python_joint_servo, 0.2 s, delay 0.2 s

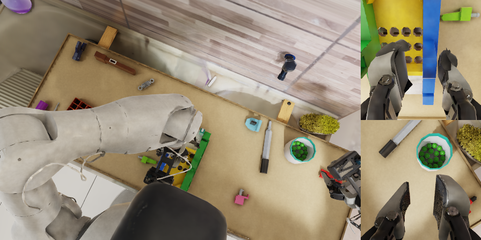R joints -97 1 129 -106 23 -36 78, 386 -329 208, 36 55 -75, 84 -54 2, 27. L joints 108 82 -129 -110 83 -37 57, 262 72 131, -25 0 -97, 0 100 0, 31. Camera 189 1 1060, 19 8 -98, 40 -91 0
right.servo_j([-1.686, 0.021, 2.253, -1.855, 0.405, -0.621, 1.359])
right.gripper.move(0.027)
left.servo_j([1.879, 1.424, -2.252, -1.924, 1.450, -0.646, 0.996])
left.gripper.move(0.031)

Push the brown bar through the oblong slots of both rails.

right.servo_j([-1.680, 0.073, 2.261, -1.818, 0.488, -0.600, 1.371])
left.servo_j([1.860, 1.423, -2.251, -1.896, 1.476, -0.651, 1.051])
left.gripper.move(0.033)
